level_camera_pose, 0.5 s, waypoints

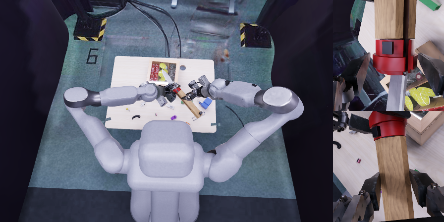R 121 1179 475, -53 83 17, 66 27 70, 40. L 69 1176 527, 56 73 40, -65 68 -34, 63. Camera 1374, 0 95 30, 100 0 0
R530795369447583517566527570040 L517794382556573540435568466063

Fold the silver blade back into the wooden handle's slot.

R533796368448584513556523579000 L508785376561569539438572469064
